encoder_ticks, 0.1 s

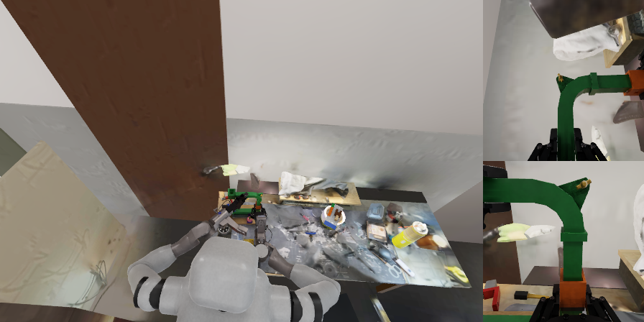R joints 23 38 -71 -98 32 -15 -57, 503 -109 107, 100 10 0, 10 -100 0, 29. L joints -23 33 52 -110 55 14 -6, 491 -36 229, 77 -64 0, 0 0 -100, 20. Camera -102 -39 1193, 65 4 -76, 8 -100 2
2306,2475,1238,935,2408,1874,1403,29,1789,2427,2643,798,2669,2211,1975,20

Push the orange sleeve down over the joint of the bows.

2306,2476,1239,929,2414,1880,1402,43,1790,2425,2643,797,2671,2218,1973,33
